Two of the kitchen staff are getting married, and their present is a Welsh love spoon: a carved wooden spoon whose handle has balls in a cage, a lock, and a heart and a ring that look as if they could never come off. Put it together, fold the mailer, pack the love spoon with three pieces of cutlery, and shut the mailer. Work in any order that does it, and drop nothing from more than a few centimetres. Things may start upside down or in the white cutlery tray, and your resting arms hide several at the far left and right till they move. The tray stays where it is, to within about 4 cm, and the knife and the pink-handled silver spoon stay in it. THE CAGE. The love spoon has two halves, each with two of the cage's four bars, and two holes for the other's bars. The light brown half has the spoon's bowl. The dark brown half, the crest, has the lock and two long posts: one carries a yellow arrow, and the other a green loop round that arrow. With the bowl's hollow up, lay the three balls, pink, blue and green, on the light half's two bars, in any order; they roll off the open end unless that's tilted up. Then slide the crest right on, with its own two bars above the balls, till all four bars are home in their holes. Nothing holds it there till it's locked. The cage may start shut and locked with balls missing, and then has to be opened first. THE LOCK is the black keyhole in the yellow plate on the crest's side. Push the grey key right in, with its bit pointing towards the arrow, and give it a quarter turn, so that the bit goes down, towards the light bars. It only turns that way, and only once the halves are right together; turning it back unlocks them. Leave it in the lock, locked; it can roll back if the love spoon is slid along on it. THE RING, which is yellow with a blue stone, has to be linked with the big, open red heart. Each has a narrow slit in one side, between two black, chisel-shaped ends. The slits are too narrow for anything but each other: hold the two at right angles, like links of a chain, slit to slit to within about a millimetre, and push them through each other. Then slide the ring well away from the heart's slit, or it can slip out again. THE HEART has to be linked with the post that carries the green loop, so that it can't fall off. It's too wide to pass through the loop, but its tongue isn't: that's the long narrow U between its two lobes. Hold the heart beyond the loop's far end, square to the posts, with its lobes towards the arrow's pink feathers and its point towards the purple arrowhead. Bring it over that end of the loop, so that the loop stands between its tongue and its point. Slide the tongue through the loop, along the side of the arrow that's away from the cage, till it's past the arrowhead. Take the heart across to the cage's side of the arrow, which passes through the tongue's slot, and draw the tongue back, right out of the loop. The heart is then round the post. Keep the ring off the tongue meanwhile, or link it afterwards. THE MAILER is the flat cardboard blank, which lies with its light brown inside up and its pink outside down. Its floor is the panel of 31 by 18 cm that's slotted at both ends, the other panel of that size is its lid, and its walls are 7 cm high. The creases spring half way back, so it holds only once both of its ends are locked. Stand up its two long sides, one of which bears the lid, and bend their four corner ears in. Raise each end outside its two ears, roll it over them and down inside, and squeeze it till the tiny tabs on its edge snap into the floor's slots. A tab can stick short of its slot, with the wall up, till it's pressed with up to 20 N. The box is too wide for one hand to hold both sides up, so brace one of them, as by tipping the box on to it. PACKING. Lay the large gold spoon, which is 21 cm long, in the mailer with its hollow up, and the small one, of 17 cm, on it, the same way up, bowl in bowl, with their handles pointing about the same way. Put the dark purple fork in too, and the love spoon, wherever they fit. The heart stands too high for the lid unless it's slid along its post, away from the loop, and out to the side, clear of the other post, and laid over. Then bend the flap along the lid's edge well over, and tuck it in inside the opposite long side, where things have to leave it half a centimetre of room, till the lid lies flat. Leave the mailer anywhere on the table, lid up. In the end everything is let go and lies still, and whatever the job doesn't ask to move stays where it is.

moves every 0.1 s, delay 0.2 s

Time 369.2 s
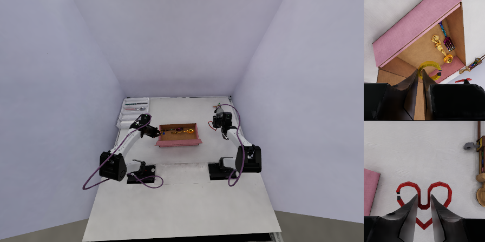C557 R568712385477559577596500529020 L458711356525590536538457582006

R459466529517482500490 L523478517505499489494
R456464528517482500490 L524477517505500489494
R454464526518481501490 L524476517505500489494
R455465523517482501490 L523477517505500489494
R452465521518481501490 L523477516505500489494
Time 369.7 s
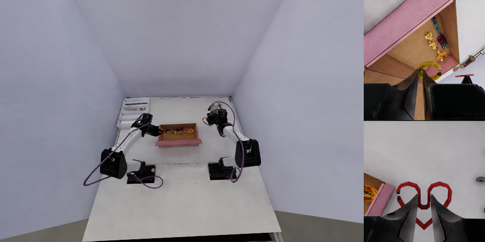C557 R555708392462551577588495547020 L462710358529588537533455583006

R450464520518481501490 L523477516505500489494
R452465519517483501490 L523477516505500489494
R450464517518482502490 L521475517505500490494
R449464514518482502490 L520474517505501491494
R452465512517483502490 L518474516505501492494
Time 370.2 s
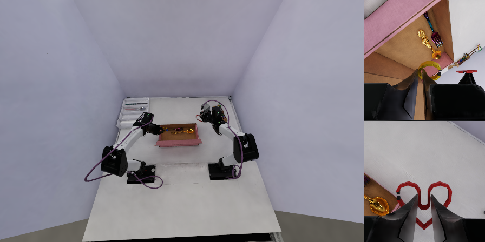C557 R540703397446541574577488563020 L465710361533587538529453583006

R448465509518482503490 L517474516505502493494
R447464507518481503490 L517475514504502493494
R450466506518482503490 L517476514504502493494
R448465504518482503490 L516476513503502493494
R447464501519482504490 L516477512503502494494
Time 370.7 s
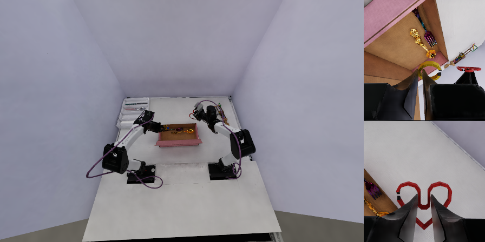C557 R524699399432532567564480574020 L467707365534586539528451583006

R449465500518483504490 L515477511503502494494
R448466497518482504490 L514479508503501494494
R447466495518482505490 L513481504502501494494
R450467494517483505490 L513482503502502494494
R448467490518483505490 L513483503502502495494
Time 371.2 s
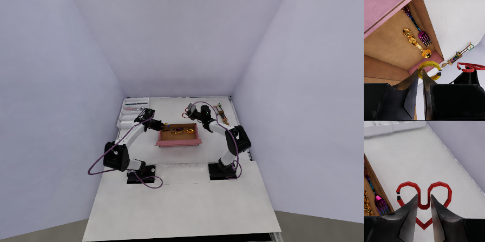C557 R508696397420522556549470582020 L468706368535585540527450582006

R450468488518483505490 L512482503502502495494
R452468488517484506490 L512482503502502495494
R463471491514488505490 L512483503502502495494
R469472492513490505490 L512483503502502495494
R473473492512491505490 L512483503502502495494
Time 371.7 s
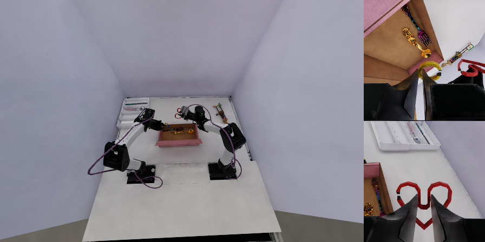C557 R493692393410513542534460585020 L468705368535585540527450582006

R473474491511491505490 L512483502502502495494
R474476491510491505490 L512483503502502495494
R476477492509492504490 L512483503502502495495
R479477494509493504490 L512483503502502495494
R480478494508494504490 L512483503502502495494
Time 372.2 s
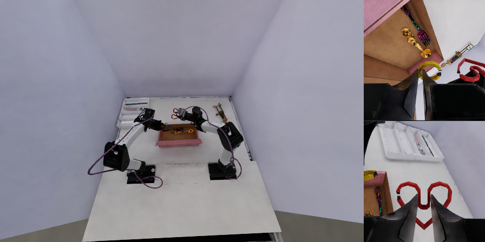C557 R486690390407508536528454584020 L468705368535585540527450582006

R481479494508494504490 L512483503502502495494
R480480493507494504490 L510485502502502495494
R482480494507495504490 L507491500500501496494
R485481496506496504490 L503497499
R488481497505497504490 L502498499
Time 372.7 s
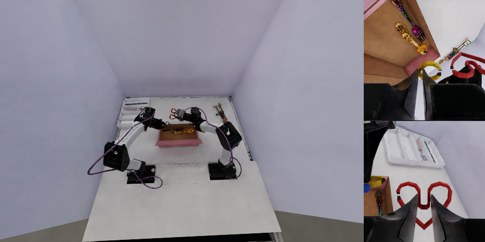C557 R482689389405506531525451583020 L470702369538583542527447581006

R489482498504497503490
R489482498504497503490
R490483498504497503490
R490484498504497503490
R490485498503498503490
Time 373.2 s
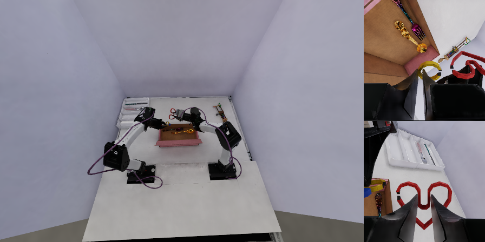C557 R481688388405505530524450583020 L471701369539582541526447581006

R490485498503498503490
R491484498503498503490
R491484498504498503490
R491484498504498503490
R491484498504498503490
R491484498503498503490
R491485498503498503490
R491486498503498502490
R493488499503498502490
R493489499502498502490
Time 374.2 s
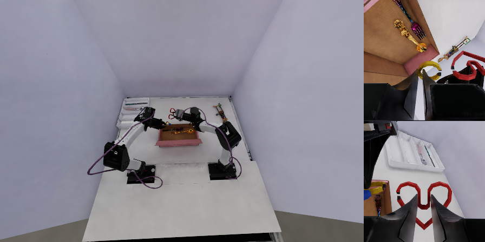C557 R481687388405504530524449583020 L471701369540582541526447581006

R493489498502498502490
R493490499502499502490
R493490499
R493489499502499502490
R494490499
R494490499
R494490499
R494490499
R494493498501499501490 L500500500
R494497496 L501499499
R494500495500498500490 L502499499500501499494
R496502496 L502499499
R495502495499498499490 L502499499
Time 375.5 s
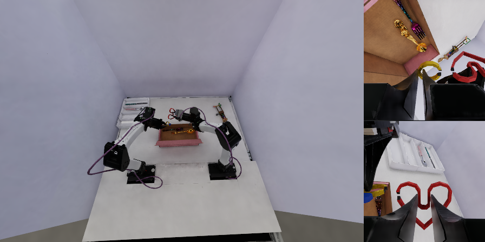C557 R480687387404503529523449583020 L471701369540582541526447581006

R493502493 L502499499500501498494
R492502491 L502499498
R493502492 L502499499
R496502495
R498502498
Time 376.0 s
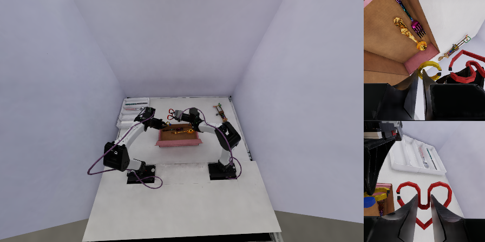C557 R478687386404503527522449583020 L472701369541582540526447581006

R499502499
R499502499
R499502498
R499502498
R499502498
R499502499
R499502499
R500502499
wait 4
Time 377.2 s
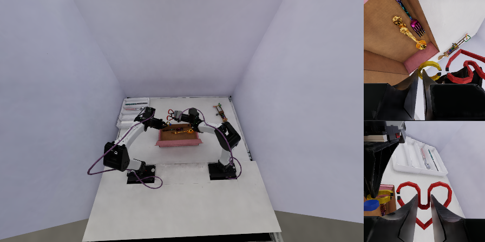C557 R477687385404503526521449583020 L472701369542581540526447581006

hold
L499501498
L499501498
L499501498
L499501498
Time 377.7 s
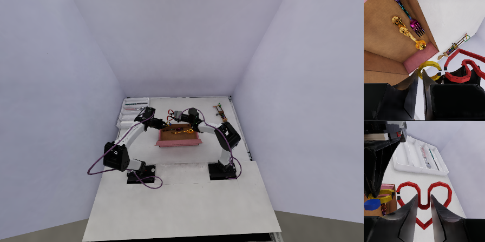C557 R477687385404504526521449584020 L472700369542581540526447581006

L500501498
L500501498
hold
hold
L500500500498498499494
L500499501497495498495
L501499501497495498494
L501499501498497498495
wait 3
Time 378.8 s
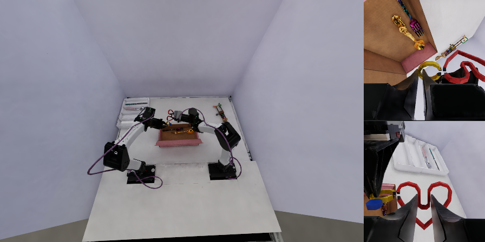C557 R477688385404504526520449584020 L472701369542581540522448583006

L501499501501500500494
L501498503
L501497504503500499495
L502496506504500499495
L502495507504500499494
L502494507504500499495
L502494507504500499495
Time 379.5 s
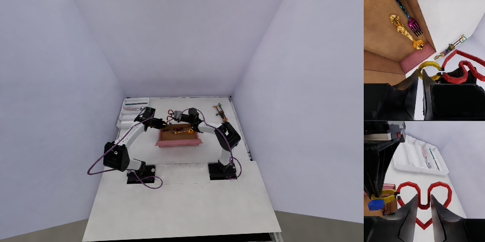C557 R477688385404504526520449584020 L473700370543580541521447582006

L502494508505500499495
L502493508505500499494
L502493508505500499495
L502494506504500499495
L501496505503500499495
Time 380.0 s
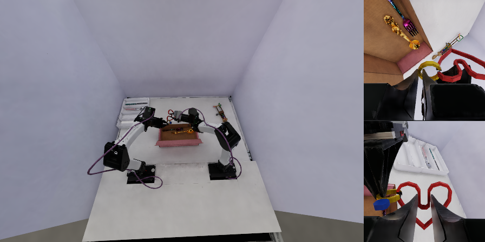C557 R477688385404504526521449584020 L473699371544578544520444580006

L501497504
L501497503
L501498502
L500498502
L500498502
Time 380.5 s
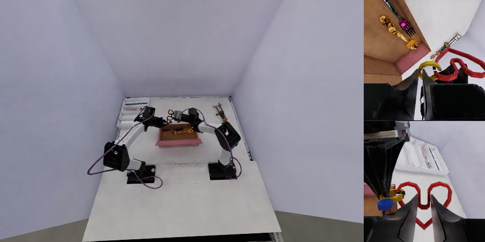C557 R477688385404504526521449584020 L473698372544577546520442579006

L500498502
L501498501
L501498501
L501498501
L500498502
L500498502
L500498502
L501498501
L501499501
L500499501
hold
R498497499496502503490
R497495498492505505490
R496493498488508507490
R496491497486510509490
R498490499485511510490
R500489500485512511490
R501489502485512512490
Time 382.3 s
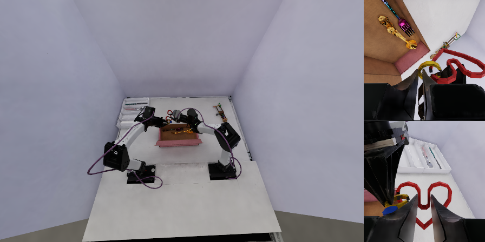C557 R475687383405503532527458587020 L474698373544577546520441578006

R501490503485512513490
R501490503485511513490
R501491503485511513490
R501491503485511513490
R501490502485511513490
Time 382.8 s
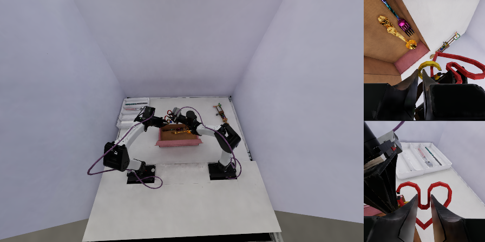C557 R475686383410500543542477588020 L474698373544577546520441578006

R501490501489508511490
R500491500493505509490
R501492500496503506490
R502494501498502504490
R502494500499501503490
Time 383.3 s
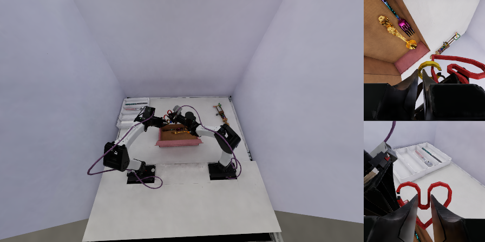C557 R474685384415499552552493585020 L473698373544577546520441578006

R501495500499500503490
R501495499
R501495500
R501494500
R501494500
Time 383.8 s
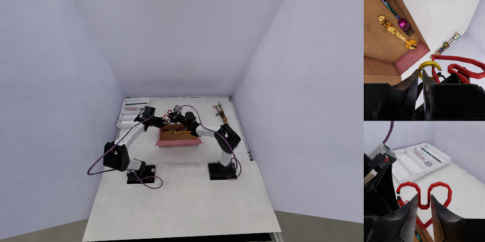C557 R474684384415499553553495585020 L473698373544577546520441578006

R501494500
R501494500
R501494500
R501495500
R501495500
R501496500
R501498500
R501498500
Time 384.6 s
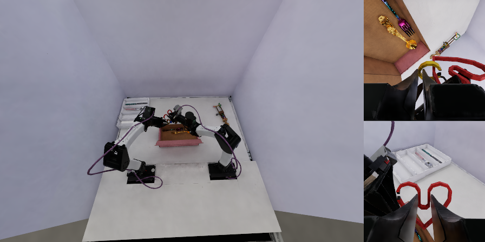C557 R474684384415498553553496585020 L473698373544577546520441578006

R501499500
R501499500
hold
hold
hold
L500499501500500500514
L500500501500500500513
L500500500500500500512
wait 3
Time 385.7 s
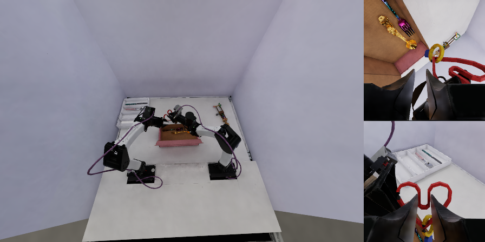C557 R474683384415498553553496585020 L473698373544577546520441578018

hold
hold
hold
hold
hold
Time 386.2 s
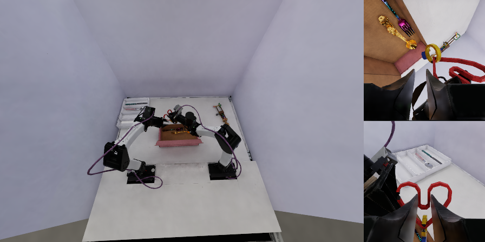C557 R474683384415497553553496585020 L473698373544577546520441578018

hold
L495491495
L489482490
L485473484500501501500
L482467481
R508486506496500493490 L485463486502509506500
R517473512492499486490 L489463491504515509500
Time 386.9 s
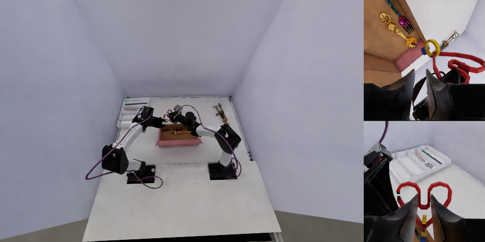C557 R474683384415497553553496585020 L471694370544576547519440578018

R523467517489498480490 L493470494504521513500
R528467521488497477490 L494481495504524514500
R529495517484496473490 L493491495502525516500
R528526512479494468490 L492494495502526516500
R528550510476494466490 L492492496504526515500
